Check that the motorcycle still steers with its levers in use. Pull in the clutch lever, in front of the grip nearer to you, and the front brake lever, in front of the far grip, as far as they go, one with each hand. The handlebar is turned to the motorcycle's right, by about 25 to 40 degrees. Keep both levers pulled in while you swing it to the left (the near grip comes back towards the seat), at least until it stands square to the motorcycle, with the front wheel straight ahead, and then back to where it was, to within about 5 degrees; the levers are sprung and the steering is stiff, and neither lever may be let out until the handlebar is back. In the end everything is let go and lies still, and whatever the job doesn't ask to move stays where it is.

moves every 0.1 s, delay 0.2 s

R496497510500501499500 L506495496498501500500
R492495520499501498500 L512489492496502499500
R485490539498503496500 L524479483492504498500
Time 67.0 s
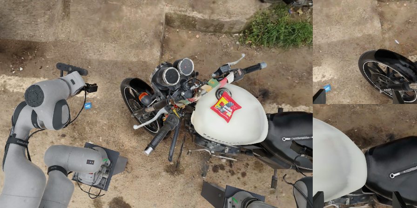C575 R661728266515588546597497475089e609680125 L413727338513587547596500473089e393679187

R479485556497504495500 L536469477489505497500
R474482570496505495500 L545461472486506496500
R472481579496505495500 L549458470484506495500
R472483584495505495500 L551459470483506495500
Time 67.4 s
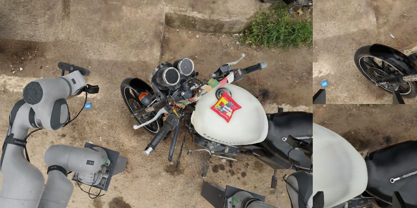C575 R657726274520587545596492472089e609675130 L418722334515590541595498470089e392678188

R472485586495505495500 L551461471482506495500
R475487587495506495500 L551463471482506496500
R479488587495507494500 L551465471482506496500
R481490586495507493500 L550467471482506496500
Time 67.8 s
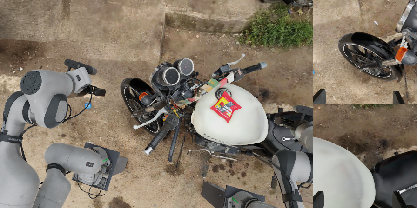C575 R646721295526587542594486469089e610661149 L431711324522594527593489464089e389675192

R480492585495507493500 L550469471482506496500
R479495584495507493500 L550471470481506496500
R478497584495507494500 L550473470481506496500
R478500584496507494500 L550476470482507497500
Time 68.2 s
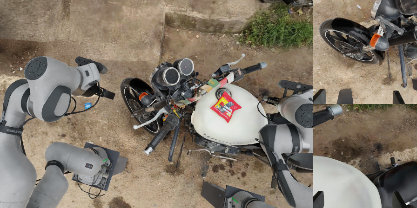C575 R638720317535586537591478466089e612653173 L444703316527596511590480460089e388668200

R477502585496508495500 L549478469482507497500
R477505586496508495500 L549480468482507497500
R476507587496508496500 L549482468482506497500
R475511588497508496500 L548484468482506497500
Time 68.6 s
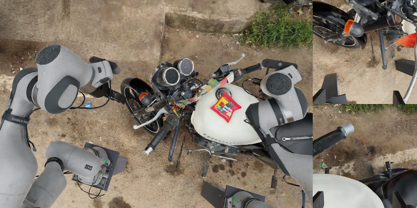C575 R630721338544584532587469462089e618652198 L458697307531595493586470458089e388663208

R473514588497508496500 L548485468482506497500
R473517585496508496500 L546487468483507497500
R474518581496508496500 L545487469483506497500
R482513561498507498500 L531490477487504498500
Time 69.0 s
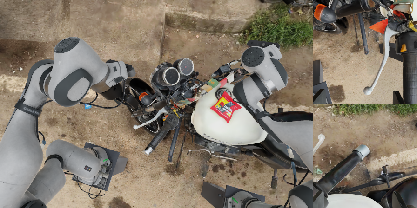C575 R622724359551582527583462459089e624662226 L471694298533591476581460458089e390659216

R488503554500507499500 L525491482490503499500
R494492546501506499500 L520491484491503499500
R499490531500504499500 L515491486493502500500
R499494520 L510492489495501500500
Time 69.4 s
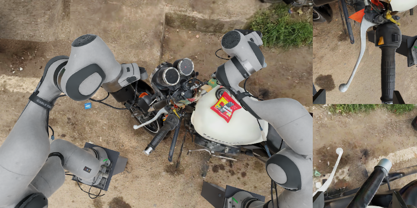C575 R615731376555580522579457457089e618680248 L481693292534587465578453459089e392656222

R501496511 L506492493497501500500
R504495505 L504493494
R505493503 L504493494
R504492502 L503493493
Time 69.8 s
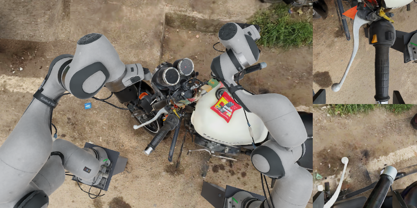C575 R613731382555581521578458455089e612692255 L483692291534586462577451459089e393655224

R503491502 L503495495
R502492501 L502497497
R501495500 L501498499
R501498500
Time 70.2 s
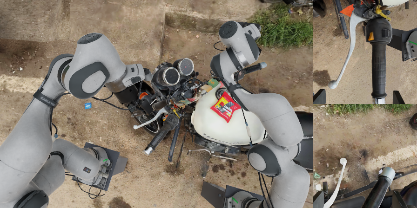C575 R614730382556580520578456455089e610694256 L484691290534585460577451460089e393655224

hold
hold
hold
hold
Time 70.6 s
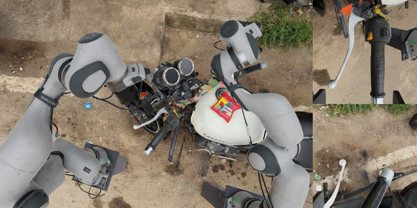C575 R614729382556580520578457455089e610694256 L484691289534585460577451460089e393655224

R505518498500499497500 L502515493498499499500
R509534497499497494500 L504530485497498497500
R515543507500494489500 L507541487496498495500
R521543516502493487500 L509547492496496493500
R523543517503493487500 L510550494499497493500
R523545516502494489500 L510551494501497493500
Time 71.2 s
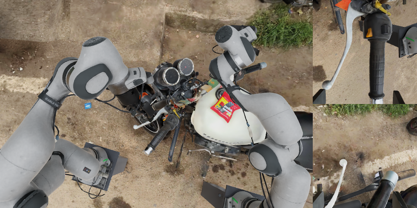C575 R616737384561576521577450459089e611694257 L485696286535582455577448464089e392655224

R521549509501496493500 L510549490503498494500
R520551504501498496500 L510547486504499496500
R517539499501499498500 L509536486505499497500
R514526495501499499500 L509525488505499497500
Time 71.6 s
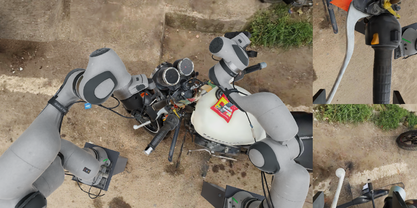C575 R623751389568568525572441465089e613696258 L489709284539579452576443468089e391656222

R511510490501501498500 L511513490505499496500
R509500486500503497500 L512506491504498495500
R509493481499505495500 L516500487502498494500
R510490476498507494500 L520496484500498493500
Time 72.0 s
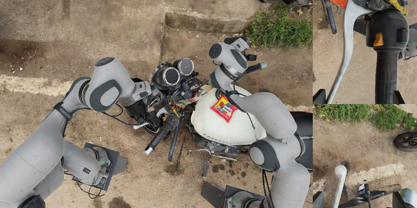C575 R627759389571566524570437467089e615698259 L491714281540579453576443468089e390657220

R510489472497508493500 L525494479500498493500
R512491468496509493500 L528493477500498493500
R513493464496511494500 L529492476501497494500
R516492458495513494500 L530491477501497495500
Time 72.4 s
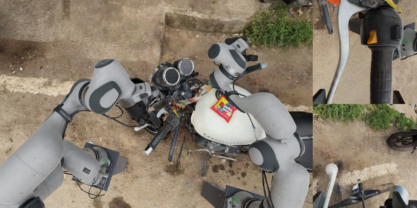C575 R629757387574563523566434465089e614697258 L493713279542577452574441469089e390657219

R517492456494514495500 L529492479501497495500
R516493455493515496500 L528492481501497495500
R513494457493515497500 L526493483501497495500
R510495459494514497500 L524494485502497496500
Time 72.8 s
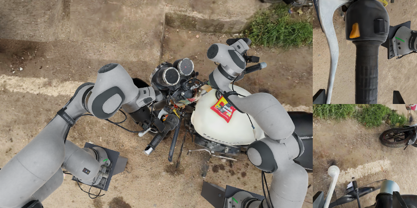C575 R632755384578560518561431461089e613697258 L497712274543576451573440469089e389658218

R507499462496516500500 L521495486503498497500
R506500463496518501500 L519496487504499499500
R506501462498520503500 L517497488506501502500
R505502462500521505500 L516499490507502505500
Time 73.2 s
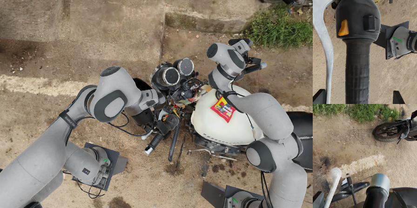C575 R633754381580558513557430456089e612698258 L500711272543577452574440469089e389658217

R505504463503522507500 L515502489510503508500
R505505464506521510500 L514504489512504511500
R504506468508519511500 L513506489513506514500
R504507471510517511500 L512508490514507516500
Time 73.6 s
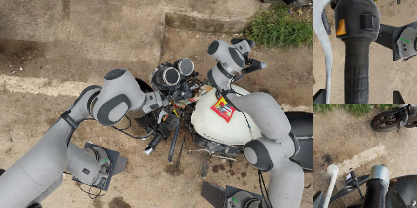C575 R633755378579561507554437445089e611700259 L500712271537582457576447464089e390658217

R502508476511514512500 L510510491513507516495
R500509480513511512500 L509511493512507516495
R501509482512508512500 L506512495511507515486
R501509484512506512500 L505514495511507515491
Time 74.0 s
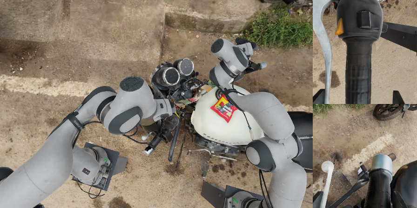C575 R632758377573568506552449432090e613698258 L500715270521592468581465453087e393657218

R499508488510505511494 L503513496509506513483
R497509491508504509494 L503513496507505510491
R496509493505504508490 L502511498504503507484
R495511496504503507494 L503509497502502503491
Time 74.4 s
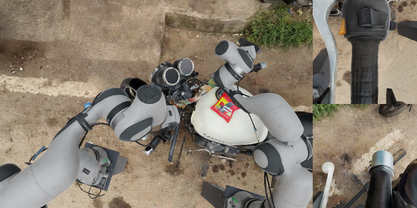C575 R632758377570571511553459426086e616691256 L498717271505597477582483445070e396656220

R496511495503503507460 L503508498501501502460
R496510494503503507460 L503507498501501501460
R496510494503503507460 L503507498501501501460
R496510494503503507490 L503507498501501501460
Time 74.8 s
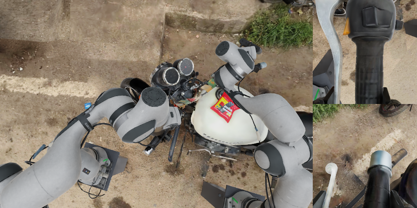C575 R632758377569571511553460425084e617690255 L497718272502598479581487443062e397656220

R496510494503503507490 L503507498
R496510494503503507490 L503507498
R496510494503503507490 L503507498
R496511494502502506490 L503507498
R496511494501502505490 L503507498
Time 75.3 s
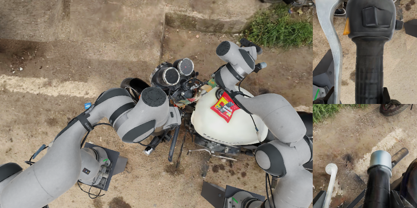C575 R632758377568572512553463424084e617689255 L497718272502598479581487443062e397656220

R496511494500501504490 L503507498
R496511493499501504490 L503507498
R496511493499501503490 L503507498
R496511493499501503490 L503507498
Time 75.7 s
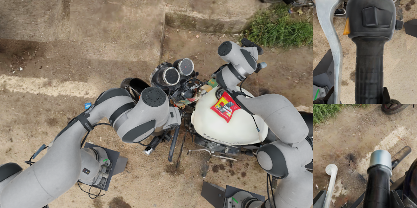C575 R632758377567573513553465423084e618688254 L497718272502598479581487443062e397656220

R496511493499501503490 L503507498
R496511493499501503490 L503507498
R493508503499498502490 L505506493499501500490
R489506513500495501490 L507504489498501499490
R483508520500493502490 L511506484497501499490
R478511526501490502490 L515507478496501498490
R470512535502487503490 L521510471495501498490
R462514544503484503490 L527513464495501497490
R455512551504481503490 L532516458495499496490
R448510559505478503490 L538518452496496496490
R444508562506476502490 L542520449497494495490
R440507564507475502490 L544520448497493494490
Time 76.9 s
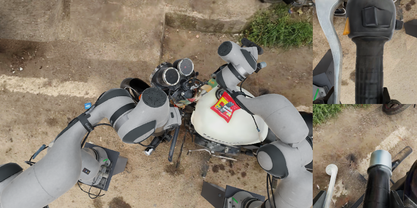C575 R632757378567573514554466423084e618688254 L498718271501598480582487444062e397656220

R438506563507475502490 L545520449498492493490
R437506561506475502490 L546520451498492493490
R435505559506475502490 L546520452499492492490
R434505557506476502490 L546520454499492492490
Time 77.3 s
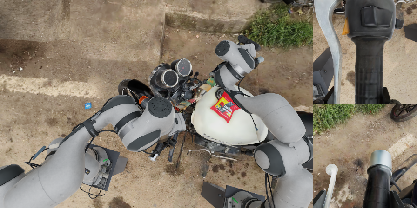C575 R628755384566572521559467426084e616690255 L502721266502598482586489450062e398656219

R432505555506476501490 L546519456499492492490
R431505554506476501490 L546519457499492491490
R430505552506476501490 L546519459499493491490
R428504550506476501490 L546518460499493491490
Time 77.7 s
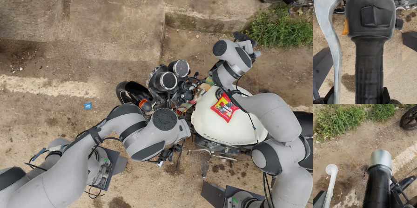C575 R623753390564571529565469431084e614693256 L507723261504599485590490457062e398657217

R427504548506476501490 L546518462499493491490
R426504546506476501490 L547518463499493491490
R424504545506476501490 L547518464499493491490
R423503543505476500490 L547518465499492491490
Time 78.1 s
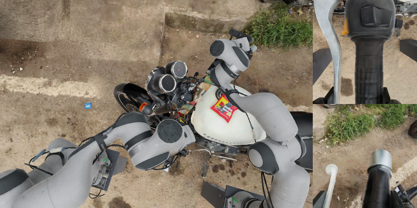C575 R617750396562569536570471435084e613695257 L513726257506599489593490463062e399658215

R422503541505476500490 L547517467499492491490
R420503540505476500490 L547517469499492491490
R500500500500500500490 L500500500500500500490
R500500500 L500500500
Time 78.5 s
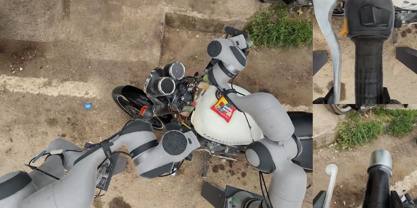C575 R612748400560568543575472440084e611697258 L518728253509599493595490470062e401658214

R506503496 L497499501
R506503496 L497499501
R496505501500498500490 L503501497499501499490
R486507505500495500490 L510503492498501498490
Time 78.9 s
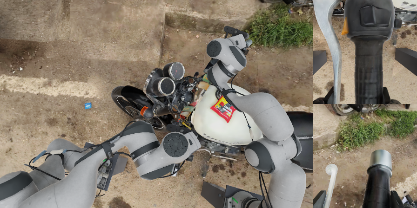C575 R612747401559568544575472441084e611697258 L519729253509599494595490471062e401658214

R478509509500492500490 L514504489497501497490
R469510513500490500490 L518505486497501496490
R460511517500487500490 L523507482496501495490
R450512522501484500490 L529509478496501493490
R443510525502482500490 L534511476497499493490
R436508528503480500490 L539513474497498493490
R432507530503479500490 L542514473498497492490
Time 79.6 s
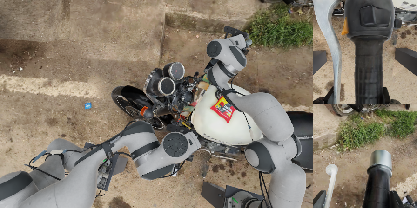C575 R611747401559567544576472441084e611697258 L519729253509599494595489471062e401658214

R430506529503479500490 L543514474498496492490
R429506529503479500490 L543514474499496492490
R428506528503479500490 L544514475499496493490
R427506526503479500490 L543514476499495493490
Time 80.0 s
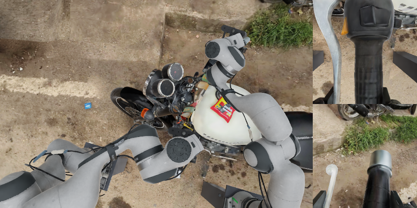C575 R608746404557566549578473444084e609698258 L523730251510599496596489475062e403658213

R426506525502479500490 L543513477499495493490
R426506524503479499490 L543513479499496493490
R426506522503479499490 L542512480500496493490
R425506521503479499490 L542512481500496493490
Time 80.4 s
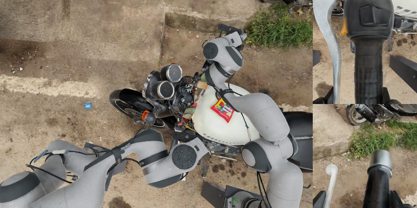C575 R603743407554564554582474448084e608699258 L528732249511599499597489481062e406658213

R425506519503479499490 L541511482501496493490
R424506518503479498490 L541511483501496493490
R424506517503479498490 L541510484501496493490
R423506516503480498490 L540510485501496493490
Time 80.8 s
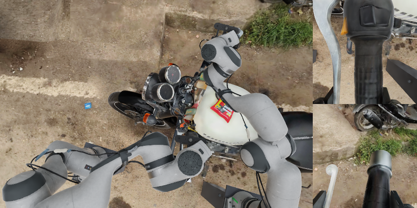C575 R598741410551562559585475453084e607700258 L533734247512599502598488487062e409658214

R423506514502480498490 L540510486501496493490
R422506513502480498490 L539509488502496493490
R422506512502480498490 L539509489502496493490
R422506511503480497490 L539508490502496493490
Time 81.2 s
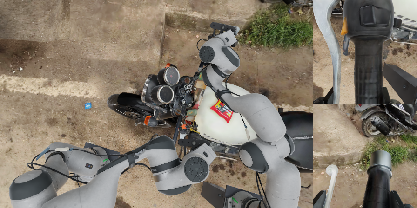C575 R593739412548560564587476458084e606700258 L538737246513599505599488492062e413658214

R421506509503480497490 L538508491502496493490
R421506508503480497490 L538507492503496493490
R421507507502480497490 L537507493503496493490
R421507505502481497490 L537507494503496493490
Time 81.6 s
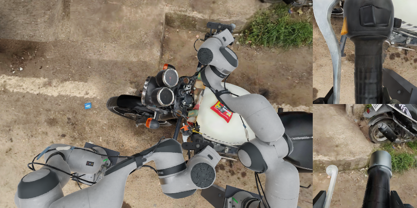C575 R587737414544557569590477463084e605701258 L543739245513599508599487498062e417659215

R420507504502481497490 L537507495504496493490
R422507503502481496490 L535506496504496493490
R424507502502482496490 L534506497504497493490
R429508500501483496490 L531505498504497494490
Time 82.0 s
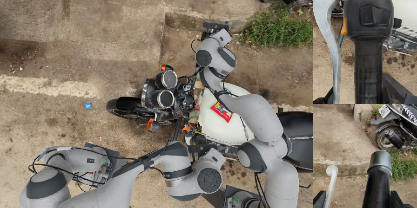C575 R581734416539554574592477468084e604701258 L549741244513599511599487505062e422660215

R433509499500484496490 L528504498504498494490
R448509498498488497490 L521503498504498496490
R462509498497492497490 L515501498503499497490
R483506498496497498490 L507500498502499500490
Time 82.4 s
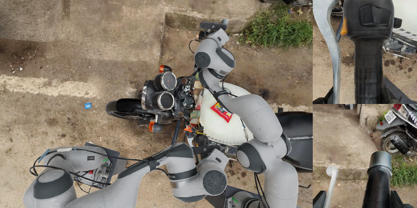C575 R578733417536553577593477471084e604701258 L552742244513598512599486508062e425661215

R504503498495501500490 L501500498502499502490
R504503498495501500490 L501500498
R503503498496501499490 L501500498
R504503498496501498490 L501500498
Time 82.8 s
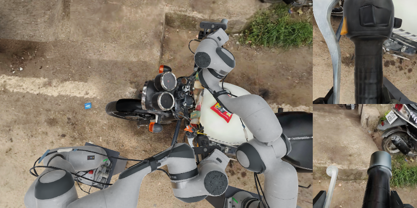C575 R577732417536553577593478472084e604701258 L552742244513598513599486509062e426661214

R504503498496501498490 L501500498
R504503498496501498490 L501500498
R504503498496501498490 L501500498
R504503498496501498490 L501500498
R504503498496501498490 L501500498
R504503498496501498490 L501500498
R504503498496501498490 L501500498
R504503498496501498490 L501500498
R504503498496501498490 L501500498
R504503498496501498490 L501500498
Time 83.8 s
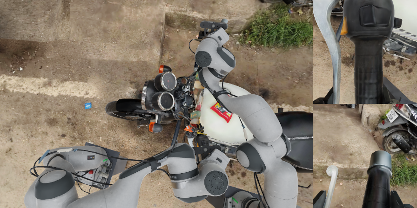C575 R577732417535554577594479472084e604701258 L552742244512598513599486509062e426661214

R513506498497502498490 L498502498500500502490
R522509498498503498490 L495505498499500503490
R530512498497505497490 L491506497499500504490
R539516498495506496490 L487508497498499506490
R552521496494509495490 L480509497498499507490
R564525494492512494490 L473509497497498509490
R574529491491514494490 L465507499496500509490
R583533488490517493490 L457505500495502510490
R588535485489519493490 L452503502495504510490
R590535483489519493490 L450502503495505510490
R589536481488520493490 L449501505495505510490
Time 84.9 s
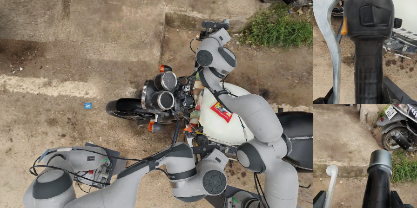C575 R580734417536556575593480469085e604701258 L550741244512599512599487507062e424661215

R588535479488519492490 L449501506495505510490
R587535477488519492490 L449500508496505510490
R586535475488519492490 L449500509496505510490
R585534473488519492490 L449500511497505510490
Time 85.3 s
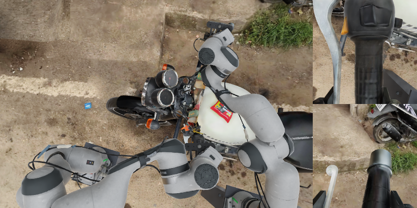C575 R587737414542559569591480463085e605700258 L543739244512599507599488500062e418658217

R584534472488519492490 L449500513497506509490
R583534470487519492490 L450499515498506509490
R582534468487519492490 L449499516499506509490
R581534466487519492490 L449498518500506508490
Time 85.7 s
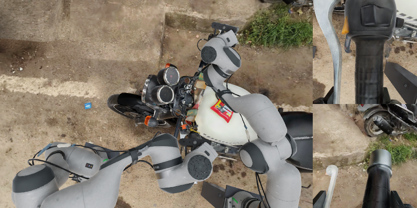C575 R594740412546561564588480456085e607699258 L537736246510599502599490493063e413657218

R581534464487519492490 L449498520500506508490
R580534462487519492490 L449498521500507507490
R579534460486519492490 L449498523500506507490
R577533458486519492490 L450497524501506507490
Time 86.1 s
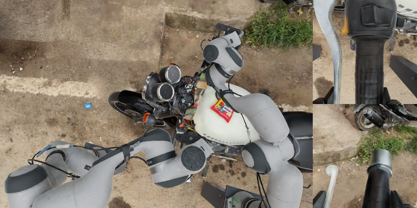C575 R600742409551563558584479450085e608697257 L530733247508600497599491486063e409657218

R576533457486519492490 L450497525501506507490
R574532455486519492490 L451497527501506506490
R573532453486519492490 L451497528501506506490
R571531452485518492490 L452497529501506505490
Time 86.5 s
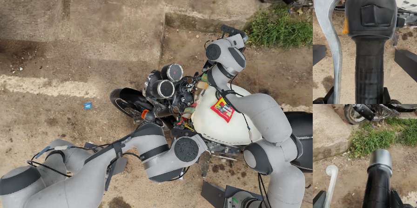C575 R607745405555566552580478444085e609695256 L524731250506600493597492478063e405657217

R569531451485518492490 L453498530501506505490
R567530449485518492490 L454498531501506505490
R566530448485518493490 L454498532501505505490
R564529447485517493490 L455498533501505505490
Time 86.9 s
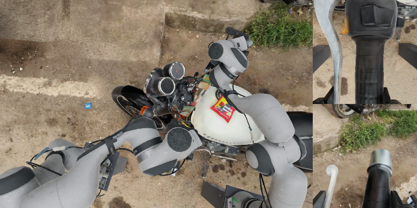C575 R614748399559568544574476437085e611693256 L516728254505599489595492469063e402657217

R562528446485517493490 L456498534501505504490
R560528444485517493490 L457498535501505504490
R558527443485517493490 L457498535502505504490
R556526442484516493490 L458498536502505504490
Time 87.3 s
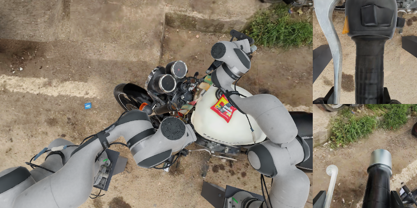C575 R619751394561569538570475433085e612691255 L511725257503599486592492462063e401657217

R554526441484516493490 L459499537502504503490
R552525440484516493490 L460499538502504503490
R551525439484516493490 L461499538503504503490
R549524438484515493490 L462499539503504503490
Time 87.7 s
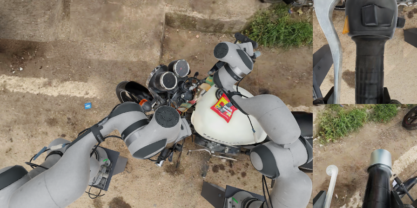C575 R624754388564571530564473428085e613689253 L505723262501598482589491455063e399656218

R547523438484515493490 L462499540503504503490
R544522439484514493490 L465499539502504503490
R541520441484513494490 L467500537502504504490
R537518446485511494490 L471501534502503504490
